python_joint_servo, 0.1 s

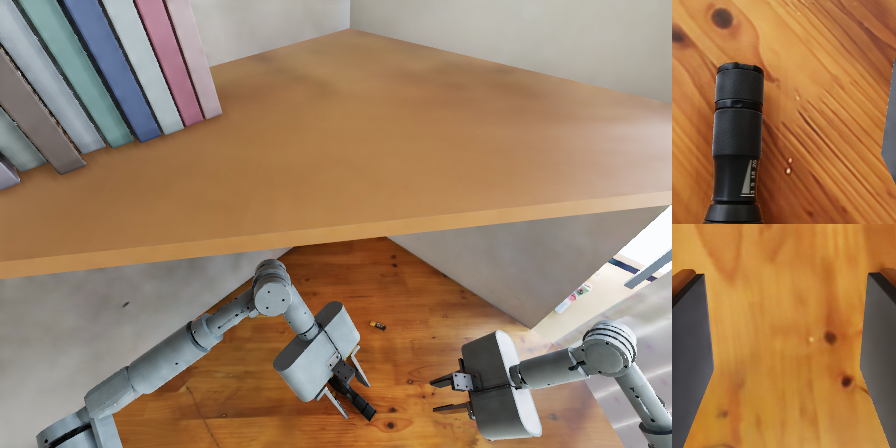R joints 142 -61 -106 -105 61 96 -55, 456 -213 98, 4 50 -86, 100 -9 -1, 41. L joints -149 -95 146 -93 -51 95 63, 453 -28 128, -37 -44 -82, -76 65 -1, 62. Base. Head 0 46. Camera 299 1 776, 69 0 -72, 0 -100 0
right.servo_j([2.486, -1.068, -1.857, -1.824, 1.070, 1.677, -0.963])
right.gripper.move(0.041)
left.servo_j([-2.594, -1.655, 2.545, -1.627, -0.894, 1.661, 1.093])
left.gripper.move(0.062)
base.move(0.000, 0.000, 0.000)
head.move(0.000, 0.802)

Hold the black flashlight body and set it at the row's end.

right.gripper.move(0.040)
left.gripper.move(0.061)
base.move(0.010, 0.002, 0.000)
